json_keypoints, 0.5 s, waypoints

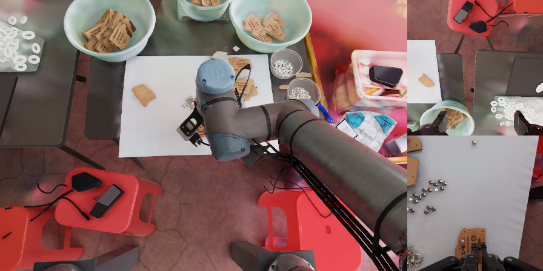R 441 -94 49, 0 1 -100, -99 -16 0, 6. L 374 373 418, 45 2 -89, -2 100 1, 87. Camera 178 -44 768, 32 -5 -95, -3 -100 4
{"right": {"points": [440.6, -94.5, 169.4, 453.7, -91.8, 49.5, 428.3, -95.8, 49.4]}, "left": {"points": [319.6, 370.4, 524.9, 372.7, 426.5, 418.5, 375.0, 319.2, 417.2]}}

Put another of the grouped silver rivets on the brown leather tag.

{"right": {"points": [439.4, -94.0, 158.5, 449.8, -91.7, 38.6, 429.6, -94.9, 38.5]}}
